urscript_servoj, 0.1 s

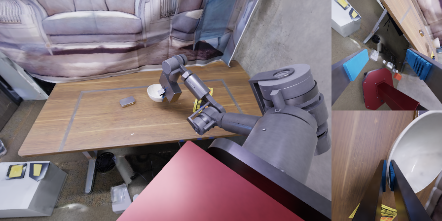R joints 139 -74 89 63 15 -93 107, 466 -539 115, 33 2 -94, 87 -40 30, 6. L joints -90 -68 100 -112 -49 67 -17, 435 290 136, 47 -58 -67, -15 -80 58, 71. Torso joints 310. Base. Head -49 49. Camera 31 -58 748, 44 -50 -75, -75 -66 0
servoj([2.4195, -1.2928, 1.5590, 1.0983, 0.2665, -1.6264, 1.8634]) # right
rq_move(236) # right
servoj([-1.5778, -1.1888, 1.7490, -1.9622, -0.8520, 1.1633, -0.3009]) # left
rq_move(12) # left
set_torso([0.310])
set_base([0.000, 0.000, 0.0000])
set_head([-0.8507, 0.8485])

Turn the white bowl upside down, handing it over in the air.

servoj([2.4209, -1.2898, 1.6097, 1.1527, 0.3334, -1.6894, 1.8594]) # right
rq_move(255) # right
servoj([-1.6339, -1.1661, 1.7181, -1.8896, -1.0610, 1.2008, -0.2511]) # left
rq_move(17) # left
set_base([0.000, 0.000, -0.0007])
set_head([-0.8480, 0.8481])
